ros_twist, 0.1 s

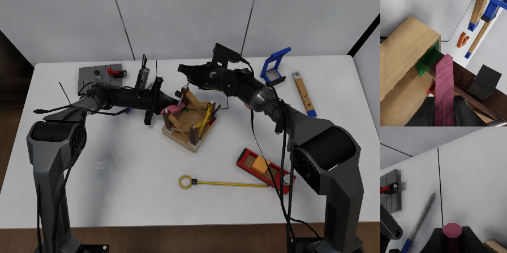R 498 -3 161, 57 47 -68, -3 -81 -58, 13. L 449 58 78, 6 -91 -42, 49 -34 80, 13. Camera 1 4 861, 43 1 -90, -3 -100 -2

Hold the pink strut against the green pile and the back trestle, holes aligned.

right_twist: {linear: {x: -0.015, y: 0.013, z: -0.013}, angular: {x: 0.00, y: 0.00, z: 0.00}}
right_gripper: {position: 0.010}
left_twist: {linear: {x: 0.000, y: 0.000, z: 0.000}, angular: {x: 0.00, y: 0.00, z: 0.00}}
left_gripper: {position: 0.000}
